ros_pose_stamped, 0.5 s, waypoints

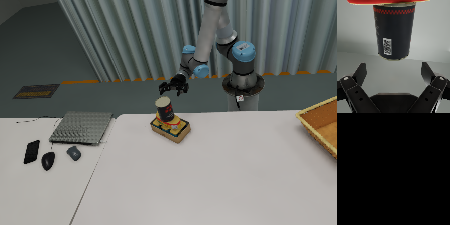R 430 -168 182, 91 35 24, -36 93 0, 89. Camera 1020 538 954, -44 -56 -70, -63 75 -20
pose: {position: {x: 0.4301, y: -0.1678, z: 0.1819}, orientation: {x: -0.111, y: 0.608, z: 0.142, w: 0.773}}
gripper: {position: 0.0886}

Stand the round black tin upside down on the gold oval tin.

pose: {position: {x: 0.4082, y: -0.1759, z: 0.1979}, orientation: {x: -0.111, y: 0.609, z: 0.143, w: 0.772}}
gripper: {position: 0.0883}
